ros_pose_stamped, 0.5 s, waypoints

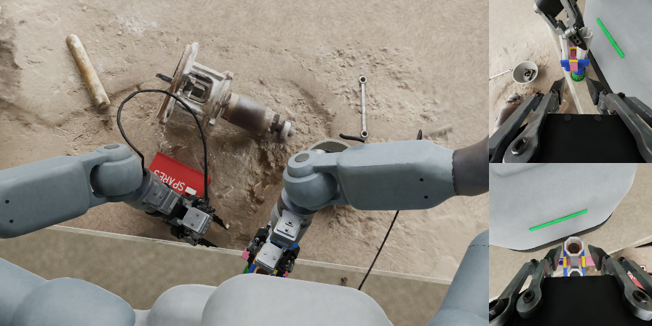R 128 10 342, -55 19 -81, 33 94 0, 55. L 188 111 354, -24 -64 -73, -94 34 0, 40. Camera 100 44 1551, 21 3 -98, 14 -99 0
right_pose: {position: {x: 0.1277, y: 0.0097, z: 0.3421}, orientation: {x: -0.161, y: -0.938, z: -0.052, w: 0.302}}
right_gripper: {position: 0.0554}
left_pose: {position: {x: 0.1885, y: 0.1105, z: 0.3540}, orientation: {x: 0.533, y: -0.763, z: 0.208, w: 0.300}}
left_gripper: {position: 0.0402}

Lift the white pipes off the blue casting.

right_pose: {position: {x: 0.1245, y: 0.0096, z: 0.3373}, orientation: {x: -0.160, y: -0.938, z: -0.050, w: 0.302}}
right_gripper: {position: 0.0000}
left_pose: {position: {x: 0.1883, y: 0.1106, z: 0.3539}, orientation: {x: 0.533, y: -0.763, z: 0.208, w: 0.300}}
left_gripper: {position: 0.0406}
